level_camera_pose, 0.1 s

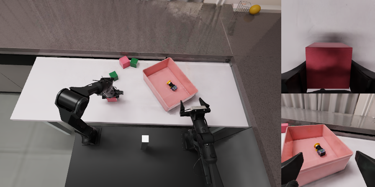R 298 764 345, -10 19 98, 99 -9 12, 100. L -166 893 434, -1 99 17, 100 0 4, 59. Camera 933, 2 89 45, 100 -2 0
R574691336490519598599491512100 L459723359499599517600500504059

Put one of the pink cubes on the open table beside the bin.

L467718363501599515599501488019
